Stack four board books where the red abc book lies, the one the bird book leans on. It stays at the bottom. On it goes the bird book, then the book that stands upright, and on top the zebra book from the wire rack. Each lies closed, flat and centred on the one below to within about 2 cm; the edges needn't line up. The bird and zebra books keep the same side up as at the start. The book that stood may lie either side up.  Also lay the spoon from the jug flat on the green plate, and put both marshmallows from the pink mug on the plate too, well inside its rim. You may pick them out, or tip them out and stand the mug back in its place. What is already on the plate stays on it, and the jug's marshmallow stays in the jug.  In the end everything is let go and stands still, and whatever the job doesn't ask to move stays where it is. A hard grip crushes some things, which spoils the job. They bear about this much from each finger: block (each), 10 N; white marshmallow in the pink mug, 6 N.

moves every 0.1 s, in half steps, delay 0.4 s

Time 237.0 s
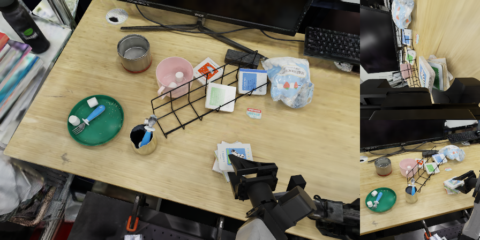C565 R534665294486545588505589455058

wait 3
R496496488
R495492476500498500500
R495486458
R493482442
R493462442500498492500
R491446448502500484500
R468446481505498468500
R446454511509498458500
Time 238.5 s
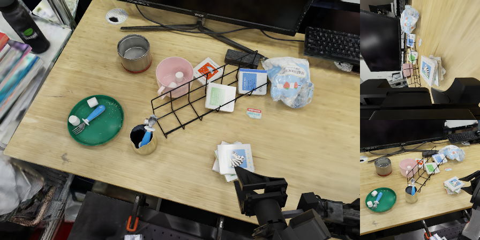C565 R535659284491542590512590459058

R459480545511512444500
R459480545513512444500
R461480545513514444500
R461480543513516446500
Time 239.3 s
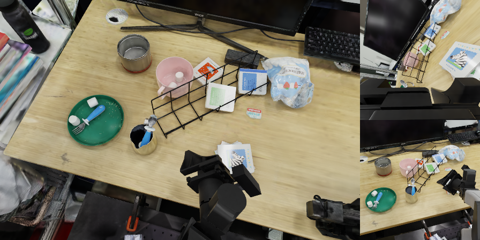C565 R506658295498537593556577471058

R463480541515516444500
R463484539515516444500
R461486539513514446500
R463478543515512448500
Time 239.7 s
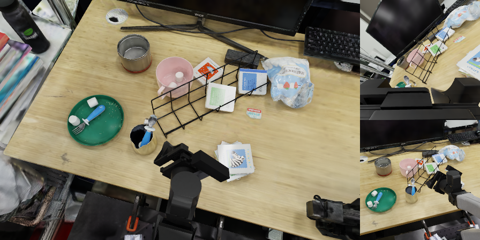C565 R494658302502532595574563477058

R475476553517510458500
R484470562519508468500
R499460552520510481500
R503460550520508491500
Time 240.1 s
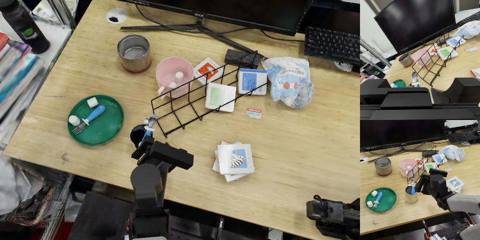C565 R483661307506527596589543482058

R505462548518506496500
R505470548516506498500
R503472538512504498500
R505476532512504498495
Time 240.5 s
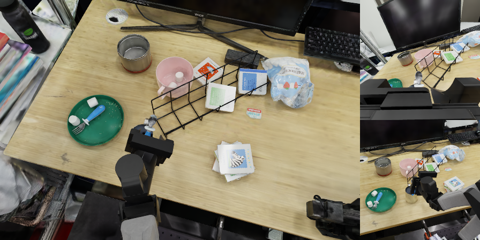C565 R480664314509525596594530483058

R507476530512504500495
R507480528512506500500
R507480524510504500500
R505480524510504500495
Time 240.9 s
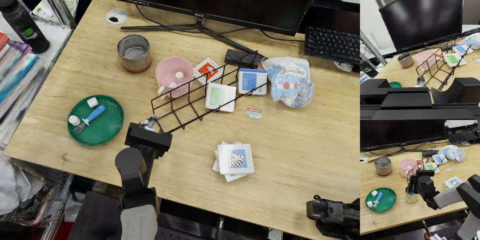C565 R479664319510523597594529484057

R507480524510504500495
R505480522510504500500
R504480518510504500500
R504476516510504500500
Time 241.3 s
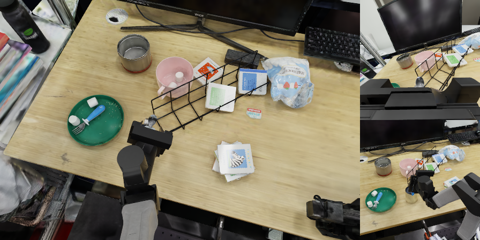C565 R480666321511522597594529483051

R504474516510504500500
R504476514508504498500
R504478512508504498500
R504478512506504498500
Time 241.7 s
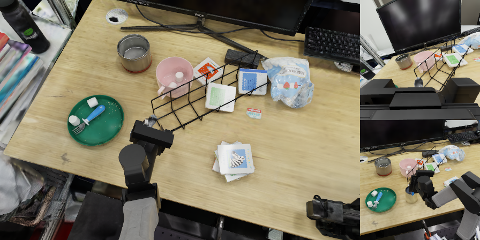C565 R480667322511521597594530483048

R504480510506502500500
R504486508
R504494502
hold
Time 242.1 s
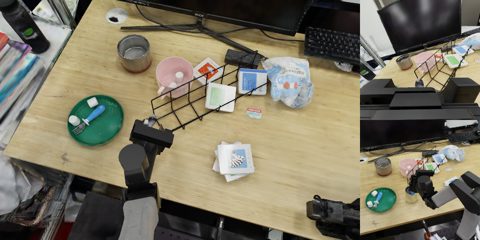C565 R480666323511520597594530483048

hold
hold
R502500500500502498495
R502500500500502498495
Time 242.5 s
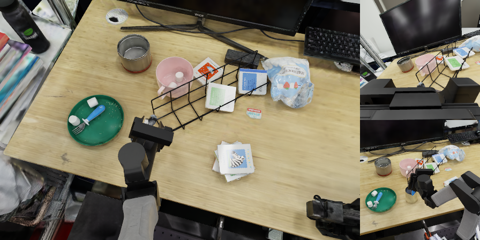C565 R480664324511517598594530484048

R502500500500502500490
R500500500500500500490
R498500500500500500490
R498500500500500500490
R498500500500500500490
R498500500500500500490
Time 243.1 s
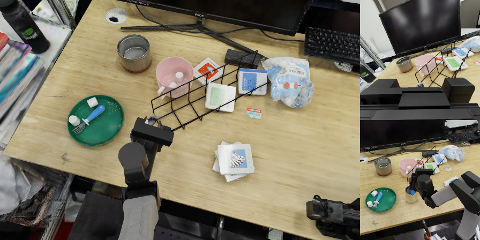C565 R481664324512517598594530483033

R498500500500500500495
R498500500500500500495
R498500500500500500495
R500500500500500500505
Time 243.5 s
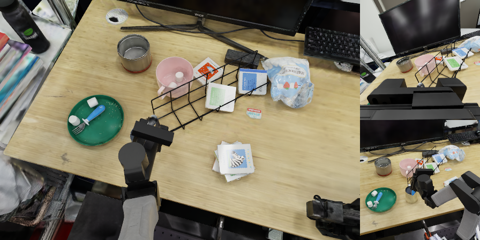C565 R481664324512517598594530483023

R500500500
hold
R500498500
R500496500498498500500
R502490502
R502484504
R504478506
R508474504494498500500
R510462504494498500500
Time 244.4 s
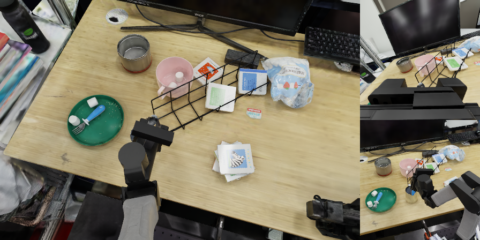C565 R481663324513517598594530483022

R510450500494496500500
R508436500496496500500
R506432498494496500500
R504438496494494500500
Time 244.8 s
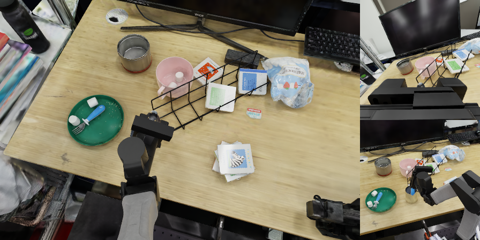C565 R481660327513517598594530482022

R502448494492494500500
R502468492492494500500
R500482492492494500500
R498496488492494500500
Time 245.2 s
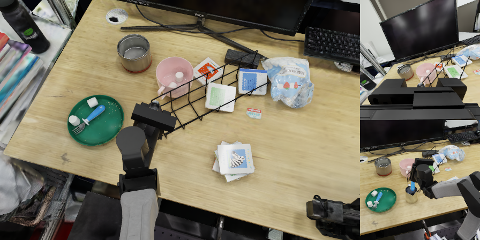C565 R483649329515515598593531481022

R496498488494492500500
R496496488496492500500
R496492490498492500500
R496492490498494500500
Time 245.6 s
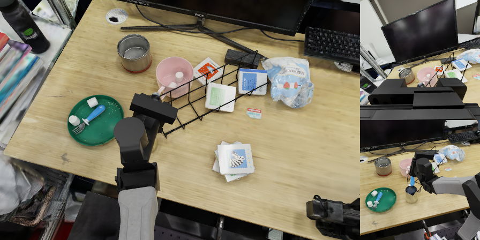C565 R484643331516515598593531480022

R496492490498494500500
R496492492498494500500
R498494494
hold
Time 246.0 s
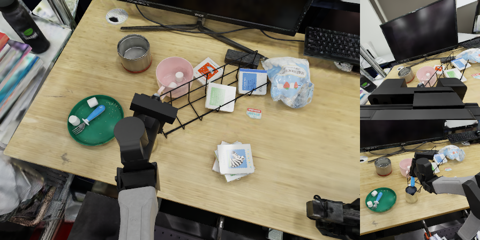C565 R484644330516517597593530480022

hold
hold
hold
hold
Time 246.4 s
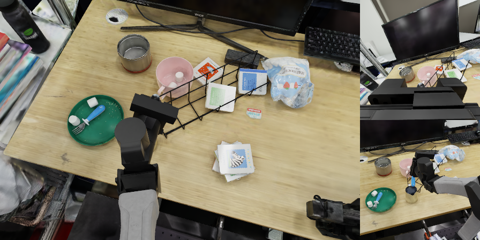C565 R484643329513517598594530482022

hold
R496510500492502500500
R492522500486502500500
R478534503472500497500
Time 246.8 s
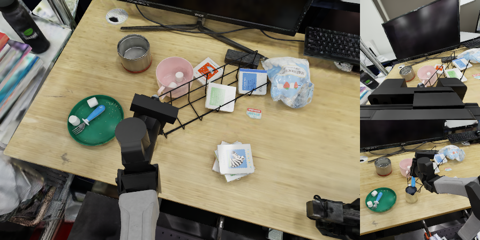C565 R484643329513518598594530482022

R464546503462498497500
R446558507450496495500
R432574506438496494500
R428590502432496494500
R430598496430498492500
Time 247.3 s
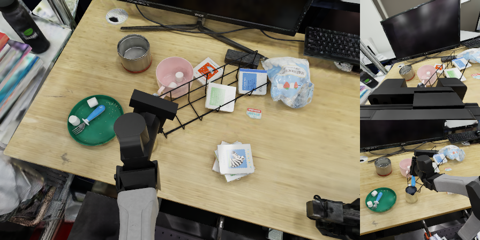C565 R483642329512522597594528482022

R434612490430498492500
R436620488430498490500
R458604481444502491500
R461606479448502491500
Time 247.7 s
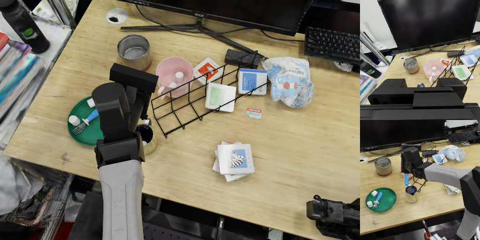C565 R471642333506541591596523483022

R457608479448500491500
R458596491456500493500
R452606489456498493500
R450612483452498493500
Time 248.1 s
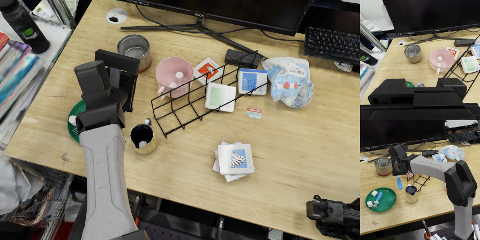C565 R462651334505563578597516481022

R448608485454498495500
R440610490456496497500
R442606487458496497500
R452592487464496497500
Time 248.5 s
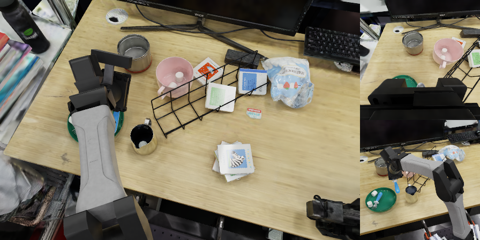C565 R457660335506575566598509480022

R460584491474498497500
R470574493482498498500
R474566497488498500500
R478566499492500500500
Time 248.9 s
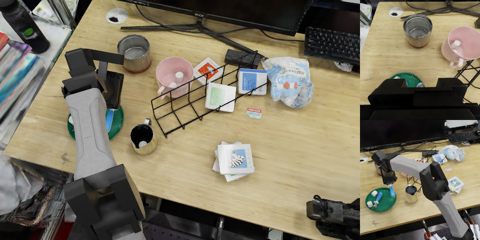C565 R450669338506584554598505482022

R480566499494500500500
R482566502
R480566501
R482572498
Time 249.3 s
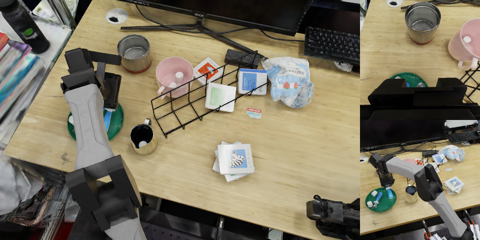C565 R447674339505587549598504483022

R484578496494500500500
R484580494492500498500
R484572492492500498500
R484566494494500498500
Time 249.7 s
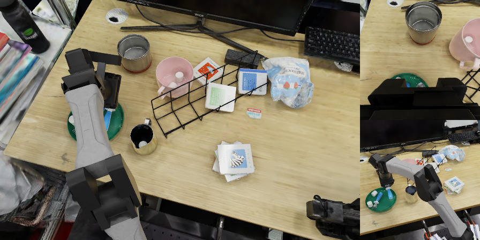C565 R447675339505587550598504483022

R484562494494500500500
R484562492494500500500
R484558492494500500500
R484556494494500500500
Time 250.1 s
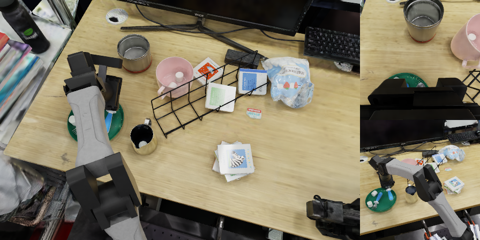C565 R447678339505587549598504483022

R484552494
R484552496
R486548494
R488540494
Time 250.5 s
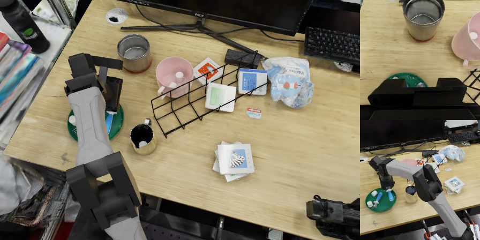C565 R447679339505587548598504483022

R494522496
hold
R500492504
R500492504
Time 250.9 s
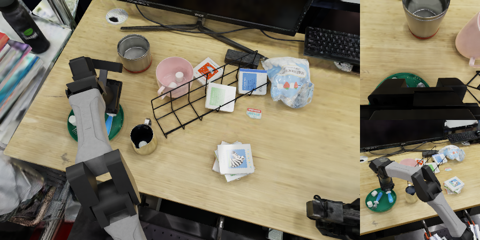C565 R446684338505588547598503483022

R500492504
R502494502
R502494500
R502494498
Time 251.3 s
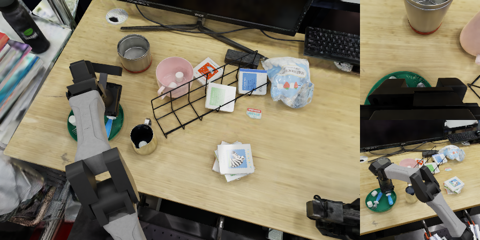C565 R445686337506589545598503483022

R504494498
R504494498
R502496498
R502494498500500498514
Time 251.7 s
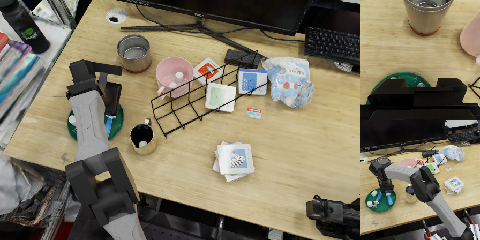C565 R445686338505588546598503482022

R502496498500500498510
R502496498500500498506
R502496498
R502496498
R502496498
R502496498
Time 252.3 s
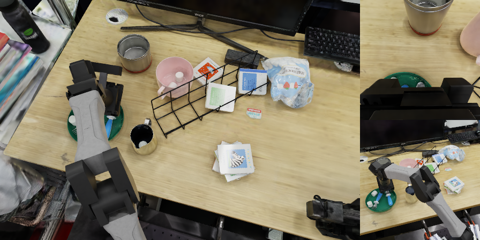C565 R445686338505588546598503482032

R502496498
R500496498
R502496498
R502496498
R500496498
R500496498
R500496498
R500496500
R500496500
R500496502
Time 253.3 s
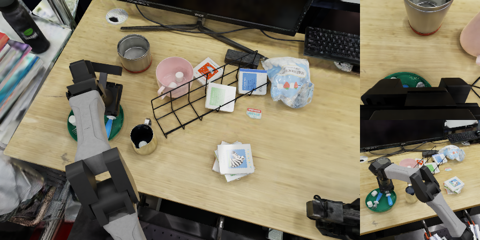C565 R445686338505589546598503482031

R500496502
R500496502
R500496502
R500496502
R500488498
R502480496500500500500
R502462492
R502444490500502500500
R500420490
R498400490504500500500
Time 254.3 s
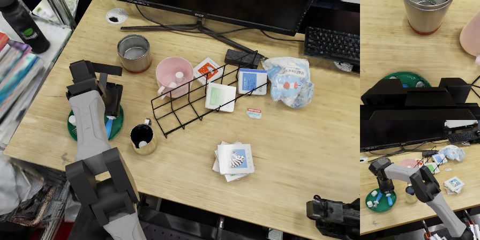C565 R445686337506589545598503482031

R514386502512500498500
R532380511518502496500
R553380527524504493500
R571380542528506491500
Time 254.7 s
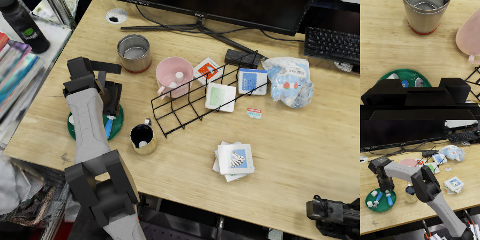C565 R445681335506590544598502483031

R583380558534508491500
R596382564536510491500
R598404568538510491500
R590422572542510491500
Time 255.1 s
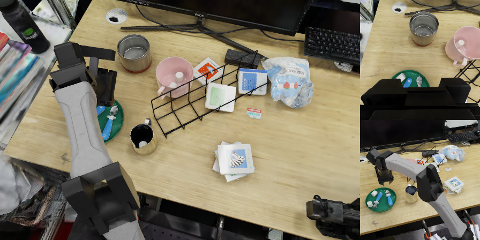C565 R446664337505585552599504484031

R568446564538506493500
R564482566536506493500
R566512570536506493500
R566524568534508493500
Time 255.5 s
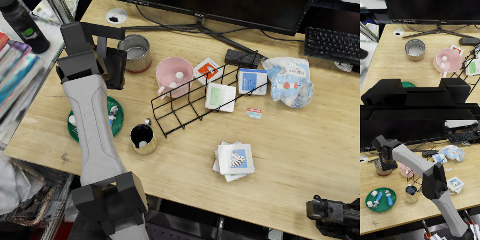C565 R458649346510576565598504480031

R566524566532508493505
R556508561532506495505
R547496553530504497500
R539488543528504497500
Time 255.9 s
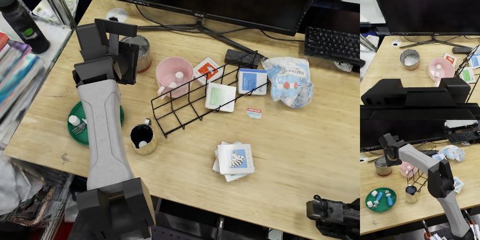C565 R466649351514567573598503479031

R535484537526504499500
R531486529520504499500
R531490525516506498500
R530494519512506498500
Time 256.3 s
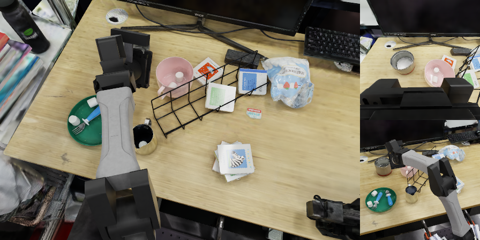C565 R473658357517562577597502477036

R530502515508506498500
R532508511506506498500
R532508511506506498500
R530506511506504498500
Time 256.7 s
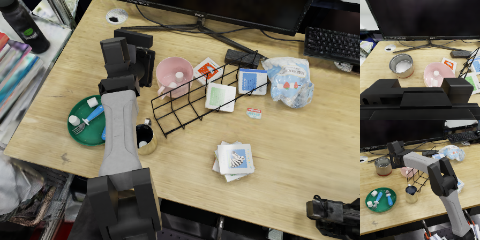C565 R475658359517558580597503477036

R528500511506504498500
R524496513508504498500
R522496513508504498500
R522496513506504498500
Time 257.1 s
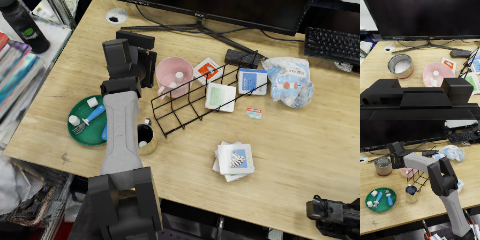C565 R476659359518558580597503476036

R520496508506504498500
R516494508
R506498504
hold
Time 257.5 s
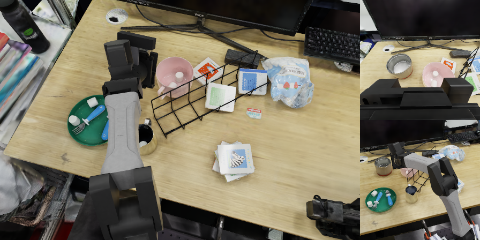C565 R477660360518557580597503476036

hold
hold
R498502498
R496502498
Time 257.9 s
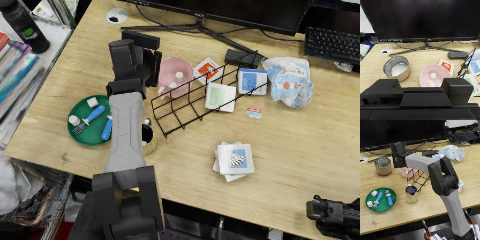C565 R479659361520555581597503474036

R496500498
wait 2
R500516504496498500500
R502530510492498498500
R507542530490496498500
R511554552490496498500
R518564572490498500500
R524582569486498500500
R521586547482496500500
R515580532484496502500
